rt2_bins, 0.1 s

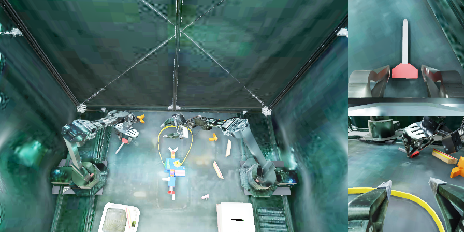R 252 56 64, -29 95 -9, 96 29 1, 51. L 212 294 14, -33 19 -93, 48 88 0, 51. Camera -226 20 1231, 44 -2 -90, 1 -100 2

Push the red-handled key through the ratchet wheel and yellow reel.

0 128 128 128 128 128 128 1 128 128 128 129 128 129 199
